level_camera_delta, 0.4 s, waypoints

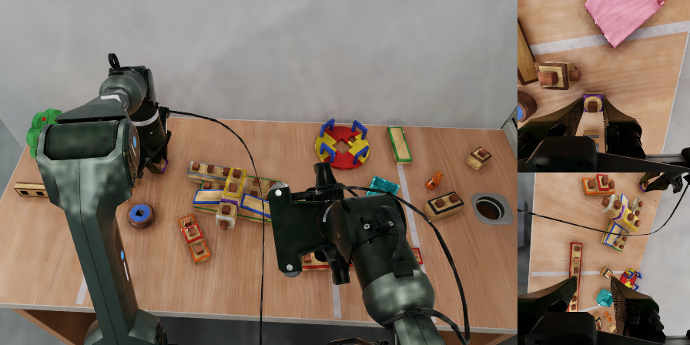R 95 569 310, -7 88 46, -14 -47 87, 52. L -212 690 521, 0 100 1, 19 -1 98, 30. Camera 712, 0 81 58, 100 0 0

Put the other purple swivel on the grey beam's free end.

R500500500500500500501 L536450491506500500470
